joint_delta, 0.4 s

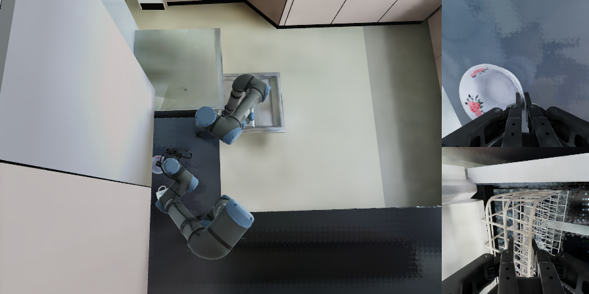R joints -215 -204 -86 -20 141 129, -70 -539 278, 87 -11 -49, 49 1 87, 24. L joints -132 -85 -140 -28 96 69, 235 -41 926, 27 -10 -96, -89 34 -29, 6. Camera -76 141 2418, 0 -20 -98, -100 2 0

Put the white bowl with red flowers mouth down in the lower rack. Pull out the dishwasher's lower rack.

R487528476545445521499 L500510505486500500494
